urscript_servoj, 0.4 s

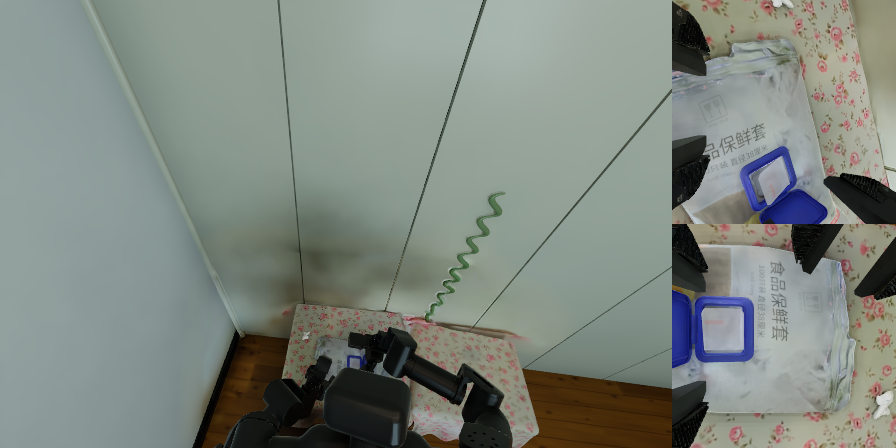R joints -43 -32 68 -107 4 59 52, 393 -34 66, 4 35 -94, 100 -2 4, 77. L joints 13 30 -25 -130 40 57 30, 334 100 59, 59 -21 -78, -36 -93 -3, 56. Camera -48 78 1306, 70 2 -71, 6 -100 3
servoj([-0.7432, -0.5600, 1.1895, -1.8601, 0.0656, 1.0345, 0.9126]) # right
rq_move(15) # right
servoj([0.2249, 0.5200, -0.4426, -2.2632, 0.6932, 0.9949, 0.5312]) # left
rq_move(83) # left

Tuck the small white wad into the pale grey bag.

servoj([-0.7286, -0.4602, 1.3092, -1.9234, 0.2160, 1.2323, 0.7602]) # right
rq_move(17) # right
servoj([-0.0556, 0.7088, -0.5083, -2.1684, 0.7068, 1.0976, 0.2133]) # left
rq_move(81) # left
